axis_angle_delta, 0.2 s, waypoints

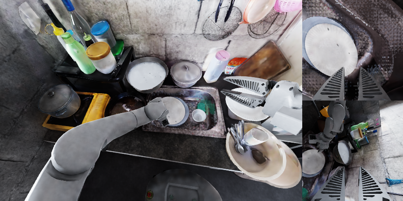R 588 -41 398, 61 71 -36, 42 10 90, 39. L 661 229 -18, 40 9 -91, -55 82 -16, 42. Base. Camera 290 163 764, 50 13 -86, 13 -99 -8

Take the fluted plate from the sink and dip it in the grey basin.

right rotation: -0.37 -0.37 -0.85 0.4; gripper: 4.1
left position: 1.0 0.3 -2.2; rotation: 0.30 0.93 -0.19 0.5; gripper: 4.3
base: 0.0 0.0 0.0
